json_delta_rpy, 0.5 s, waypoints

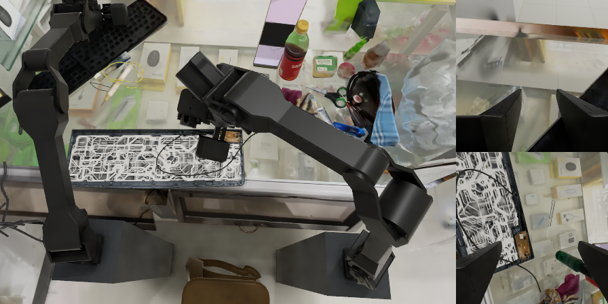R 284 31 148, 35 23 -91, 93 -18 32, 85. L 658 395 22, 75 8 -65, 11 -99 0, 38. Camera -26 -10 785, 34 1 -94, 5 -100 1

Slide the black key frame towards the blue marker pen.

{"right": {"position": {"x": 0.1, "y": 0.0, "z": 0.1}, "grip": 1.00}, "left": {"position": {"x": -12.6, "y": -31.6, "z": -1.7}, "rotation": {"roll": -0.5, "pitch": 4.0, "yaw": -4.3}}}
